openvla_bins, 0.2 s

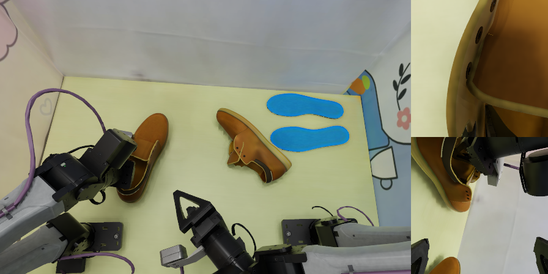R -39 139 503, -63 -56 53, -20 -55 -81, 90. L -222 81 649, -3 2 100, 98 18 3, 6. Camera 728, 1 -29 -96

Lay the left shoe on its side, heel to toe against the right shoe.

128 128 128 128 128 128 255 139 129 119 114 142 145 0
